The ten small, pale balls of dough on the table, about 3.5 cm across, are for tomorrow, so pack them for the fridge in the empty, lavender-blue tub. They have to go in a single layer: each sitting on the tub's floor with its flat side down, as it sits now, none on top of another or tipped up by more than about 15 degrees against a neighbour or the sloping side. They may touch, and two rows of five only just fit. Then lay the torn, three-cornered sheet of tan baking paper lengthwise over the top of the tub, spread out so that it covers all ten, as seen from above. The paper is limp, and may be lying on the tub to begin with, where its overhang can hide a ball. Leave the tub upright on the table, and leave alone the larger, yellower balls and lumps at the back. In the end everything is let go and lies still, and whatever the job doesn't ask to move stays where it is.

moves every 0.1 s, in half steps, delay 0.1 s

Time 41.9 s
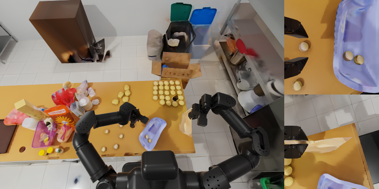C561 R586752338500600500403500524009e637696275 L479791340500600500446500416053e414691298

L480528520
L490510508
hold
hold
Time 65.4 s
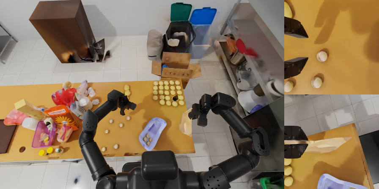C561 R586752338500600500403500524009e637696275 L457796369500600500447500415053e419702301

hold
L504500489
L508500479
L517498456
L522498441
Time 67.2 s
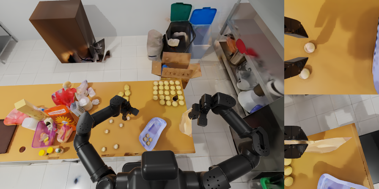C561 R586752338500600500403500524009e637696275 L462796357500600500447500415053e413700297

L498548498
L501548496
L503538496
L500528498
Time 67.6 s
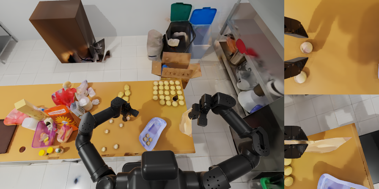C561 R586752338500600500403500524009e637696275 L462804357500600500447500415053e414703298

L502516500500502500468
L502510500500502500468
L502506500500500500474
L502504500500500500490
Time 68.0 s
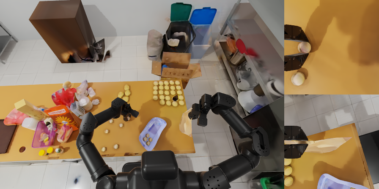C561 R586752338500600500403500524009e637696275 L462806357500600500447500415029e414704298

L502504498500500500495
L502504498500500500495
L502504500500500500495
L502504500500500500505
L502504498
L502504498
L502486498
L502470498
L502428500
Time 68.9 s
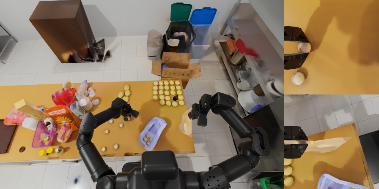C561 R586752338500600500403500524009e637696275 L462805356500600500447500415026e414703298

L506396503
L533398498
L556420486
L592458467
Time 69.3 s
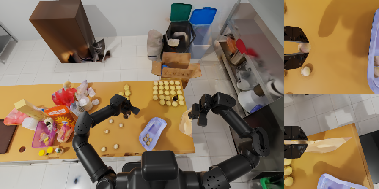C561 R586752338500600500403500524009e637696275 L465789355500600500448500415026e413696297

L616482462
L632496452
L632498452
L634500449
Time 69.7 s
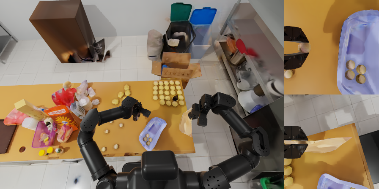C561 R586752338500600500403500524009e637696275 L487785348499600501448500415026e422694302

L632500450
L623500453
L612498457
L579504473
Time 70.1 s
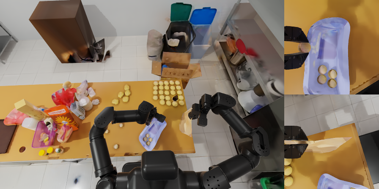C561 R586752338500600500403500524009e637696275 L512785339499600501447500415026e439695308

L552508482
L522508494
L511502496e504514501
Le496512499
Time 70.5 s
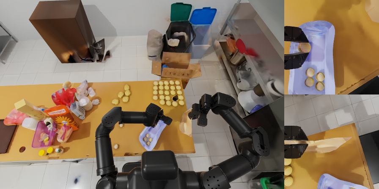C561 R586752338500600500403500524009e637696275 L521786336500600501446500416026e447697309

hold
hold
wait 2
L500514500
L498530500
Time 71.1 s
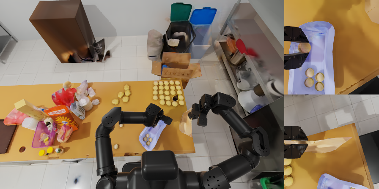C561 R586752338500600500403500524009e637696275 L521786336500600500447500415026e447699309

L496554501
L496566499
L498566498
L501560496
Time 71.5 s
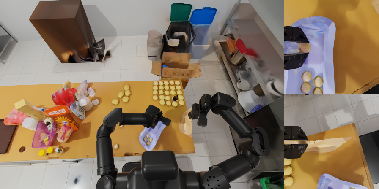C561 R586752338500600500403500524009e637696275 L521796336500600500447501415026e447704309

L500544498e503540496
L500532498e499536496
L503520496496500497514
L500512500498500500512
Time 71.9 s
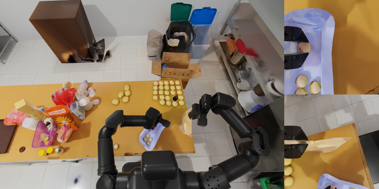C561 R586752338500600500403500524009e637696275 L521804336500600500446500416027e448711309

L500504502500500500509
hold
hold
hold
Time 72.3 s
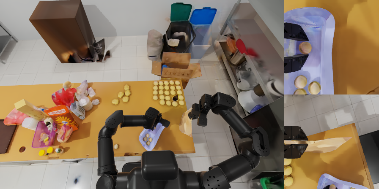C561 R586752338500600500403500524009e637696275 L521805336500600500447500415037e448711309

L500480498
L500460498
L497414504500500500517
L493380505500500500517
L461392511502500498513
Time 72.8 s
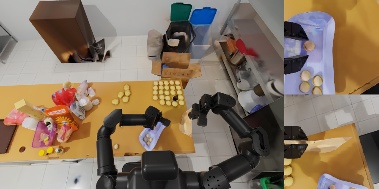C561 R586752338500600500403500524009e637696275 L520794335500600498447498415044e445706309

L427422510502500498505
L384464508
L364486506
L348500507
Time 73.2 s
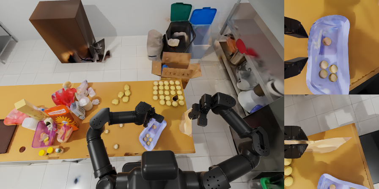C561 R586752338500600500403500524009e637696275 L503781337501600500447500415053e429697305

L350498507
L350504507
L350510507
L358544505
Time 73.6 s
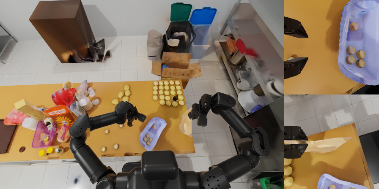C561 R586752338500600500403500524009e637696275 L472782339501600500446500416053e407696293

L364574508
L400576501
L433560499
L474528499
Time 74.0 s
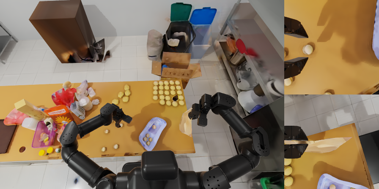C561 R586752338500600500403500524009e637696275 L450794341500600500446500416053e396700283

L486510497
hold
hold
L500516500
L500534500
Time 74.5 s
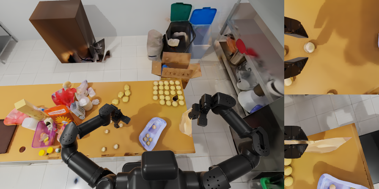C561 R586752338500600500403500524009e637696275 L447796341500600500447500415053e396701282

L498546498
L498546498
L498534498
L500526498
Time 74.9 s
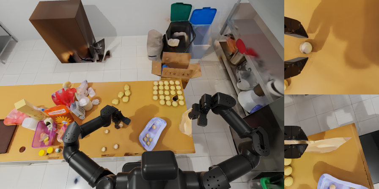C561 R586752338500600500403500524009e637696275 L447804341500600500447500415053e397704283

L500516500500500500468
L500510500500500500468
L500504500500500500474
L500502500500500500490
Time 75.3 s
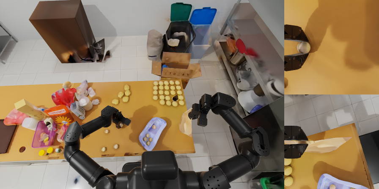C561 R586752338500600500403500524009e637696275 L447807341501600500447500415029e397705284

L500502500500500500495
L500502500500500500495
L500484500500500500495
L500464500500500500505
L506422501
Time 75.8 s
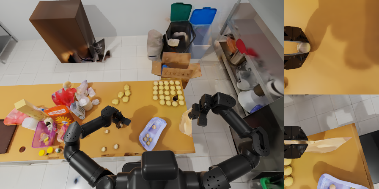C561 R586752338500600500403500524009e637696275 L447806340500600499447499415026e397704284

L512390502
L545402501
L573432494
L610468479
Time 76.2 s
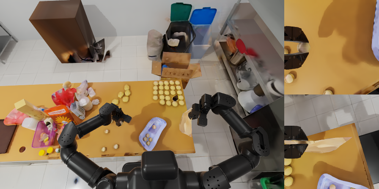C561 R586752338500600500403500524009e637696275 L452789340500600499448500415026e397699283

L631486477
L644496471
L644498471
L642496471
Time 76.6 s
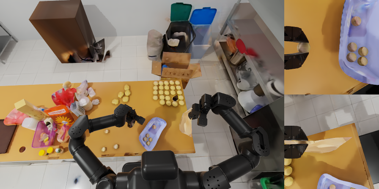C561 R586752338500600500403500524009e637696275 L477786335500600500448500415026e409697294

L642496471
L634498473
L627498476
L589498483
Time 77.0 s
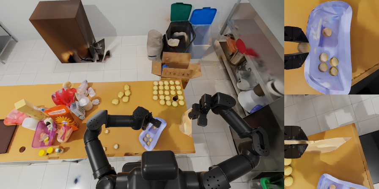C561 R586752338500600500403500524009e637696275 L505786330500600500447500415026e429699305

L557498489
L523498498
L509498498
hold
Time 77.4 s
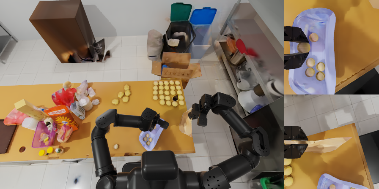C561 R586752338500600500403500524009e637696275 L515786328500600500447500416026e439701308

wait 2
L500512500
L500528500
L498552500
L498566498
